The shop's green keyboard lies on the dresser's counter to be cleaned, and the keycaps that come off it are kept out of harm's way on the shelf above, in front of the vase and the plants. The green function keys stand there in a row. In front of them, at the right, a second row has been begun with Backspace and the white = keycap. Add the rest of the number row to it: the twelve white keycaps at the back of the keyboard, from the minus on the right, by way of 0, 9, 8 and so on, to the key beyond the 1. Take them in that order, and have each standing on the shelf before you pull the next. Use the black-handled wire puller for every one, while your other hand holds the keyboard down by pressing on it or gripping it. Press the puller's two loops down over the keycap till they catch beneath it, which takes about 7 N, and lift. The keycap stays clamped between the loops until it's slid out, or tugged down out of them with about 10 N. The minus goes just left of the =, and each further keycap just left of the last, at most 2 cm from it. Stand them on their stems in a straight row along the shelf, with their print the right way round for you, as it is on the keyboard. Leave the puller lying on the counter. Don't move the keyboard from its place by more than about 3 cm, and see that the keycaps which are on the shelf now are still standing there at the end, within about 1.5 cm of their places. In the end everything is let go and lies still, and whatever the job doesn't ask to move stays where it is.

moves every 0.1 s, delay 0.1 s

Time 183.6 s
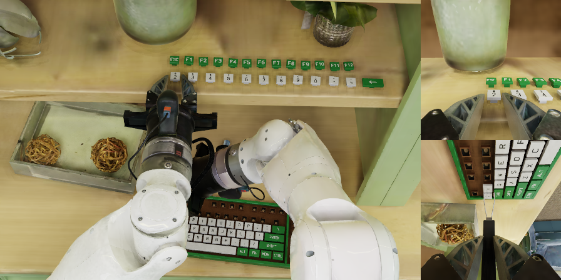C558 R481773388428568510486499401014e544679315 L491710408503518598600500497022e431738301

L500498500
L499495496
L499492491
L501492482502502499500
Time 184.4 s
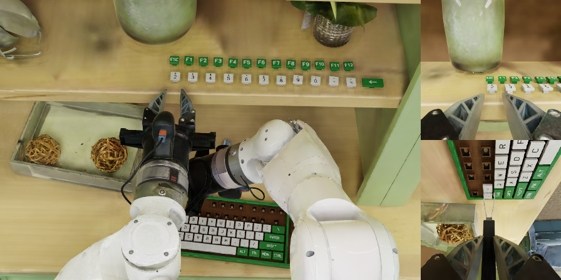C558 R481773388428568510486499401014e544679315 L491708397506511599600499494022e426742296

L491518475503502501500
L489528480
L487531484500501501500
L487532486
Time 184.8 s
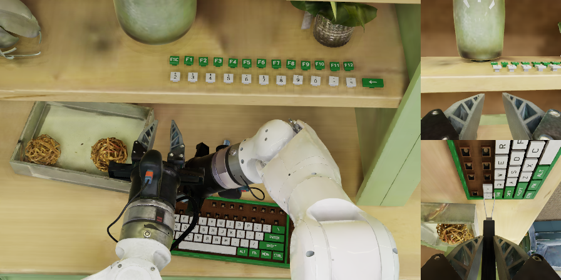C558 R481773388428568510486499401014e544679315 L487715387509507599600499491022e415745286

L486534487499501501500
L486534488
L488534490498501501500
L489536490497502501500
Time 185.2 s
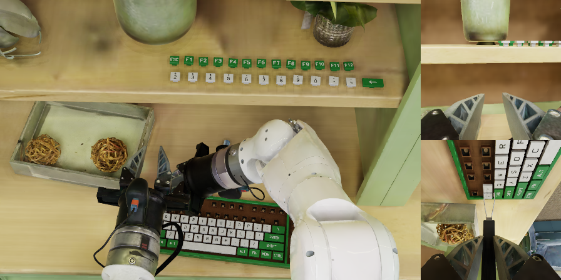C558 R481773388428568510486499401014e544679315 L482728382510508599600499490022e406746276

L490536490497502501500
L491536492496501501500
L494538494495501501500
L494538495495501502500
